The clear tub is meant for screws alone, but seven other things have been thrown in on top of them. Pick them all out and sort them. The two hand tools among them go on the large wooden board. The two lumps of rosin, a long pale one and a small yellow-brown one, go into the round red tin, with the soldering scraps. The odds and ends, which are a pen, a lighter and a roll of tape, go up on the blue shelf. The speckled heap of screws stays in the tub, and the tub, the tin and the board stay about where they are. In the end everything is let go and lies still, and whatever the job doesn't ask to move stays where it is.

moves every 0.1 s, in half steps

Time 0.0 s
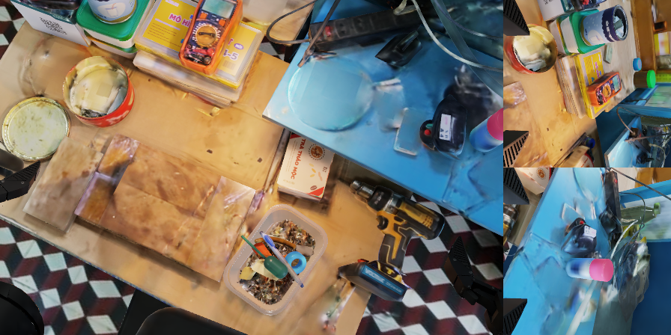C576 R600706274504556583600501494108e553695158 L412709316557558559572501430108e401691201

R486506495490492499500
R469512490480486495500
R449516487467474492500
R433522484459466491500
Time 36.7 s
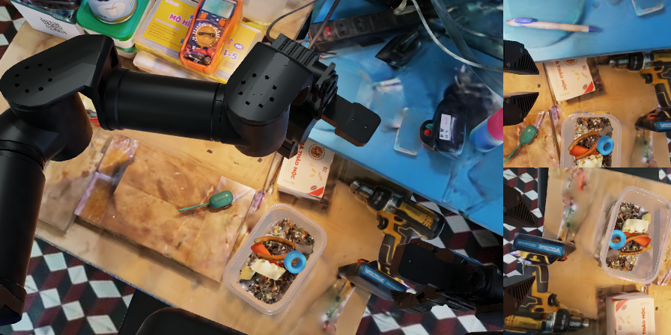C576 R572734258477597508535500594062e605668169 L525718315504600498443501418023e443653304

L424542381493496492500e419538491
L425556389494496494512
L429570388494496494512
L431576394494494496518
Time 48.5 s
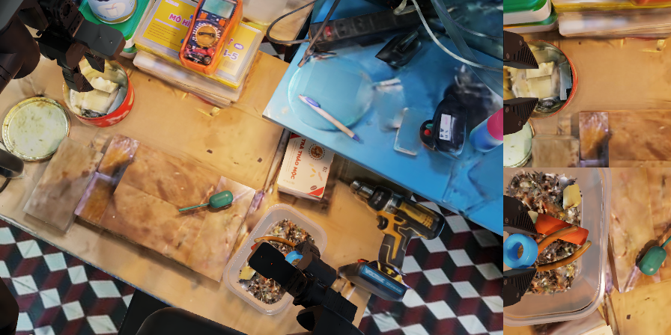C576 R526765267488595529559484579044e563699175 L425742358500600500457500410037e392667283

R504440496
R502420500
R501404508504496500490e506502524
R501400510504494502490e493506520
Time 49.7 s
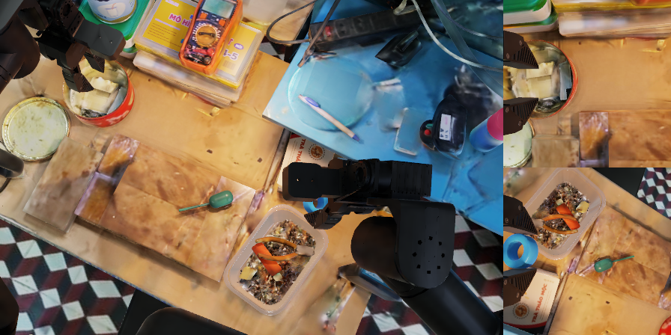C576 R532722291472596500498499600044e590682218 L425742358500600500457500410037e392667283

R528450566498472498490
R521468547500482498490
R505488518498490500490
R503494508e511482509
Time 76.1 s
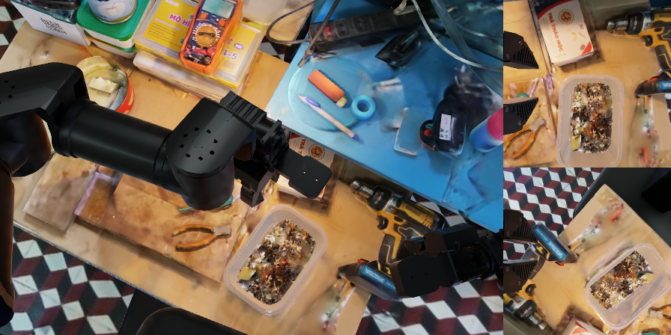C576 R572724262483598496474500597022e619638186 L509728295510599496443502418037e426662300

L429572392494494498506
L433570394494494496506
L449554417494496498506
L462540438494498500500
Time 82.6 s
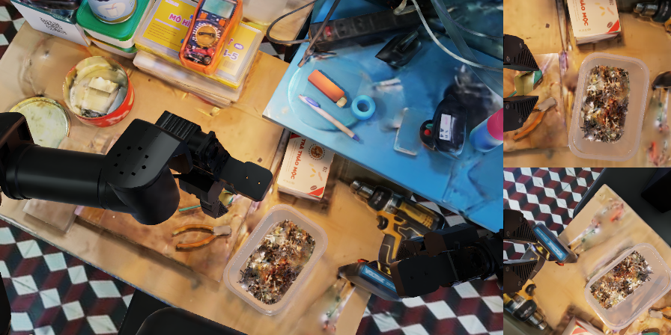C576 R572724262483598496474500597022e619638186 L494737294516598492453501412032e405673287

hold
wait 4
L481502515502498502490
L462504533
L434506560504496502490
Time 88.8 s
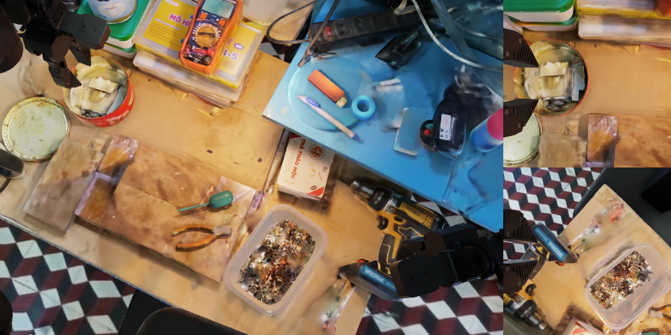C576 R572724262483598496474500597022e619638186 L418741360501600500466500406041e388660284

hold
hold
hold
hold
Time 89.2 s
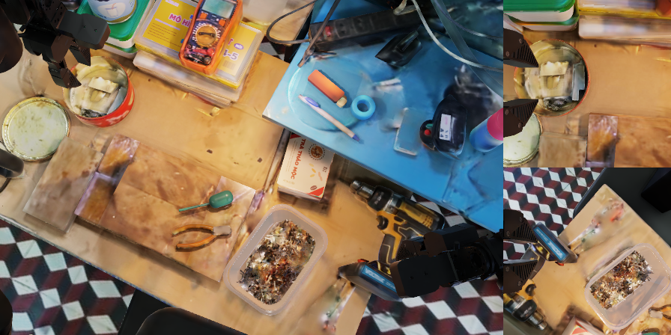C576 R572724262483598496474500597022e619638186 L418741360501600500466500406041e388660284

hold
hold
hold
hold
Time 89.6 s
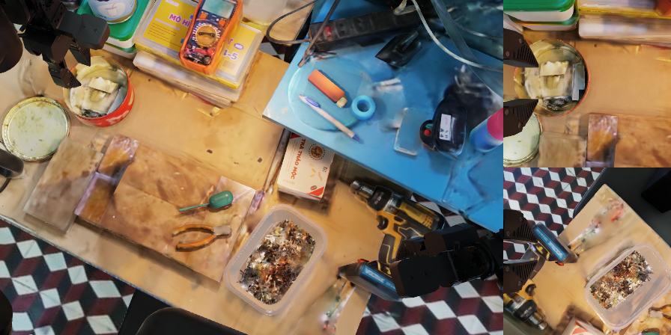C576 R572724262483598496474500597022e619638186 L418741360501600500466500406041e388660284

done
